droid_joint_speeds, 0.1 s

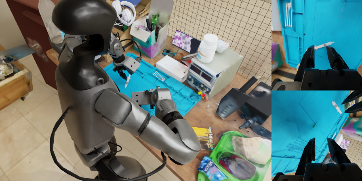R joints -45 -63 59 -40 -25 12 41, 224 -27 50, 29 59 -76, 43 63 65, 32. L joints -65 75 -50 -46 -62 82 -11, 224 132 47, 26 -18 -95, -94 -26 -21, 31. Camera -145 -408 688, 40 53 -75, 79 -61 0

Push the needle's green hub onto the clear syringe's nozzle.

[-0.28, 0.08, 0.19, 0.19, -0.34, -0.54, 0.08, 0.61, -0.61, -0.16, -0.76, 0.08, 0.61, -0.11, -0.72, 0.61]
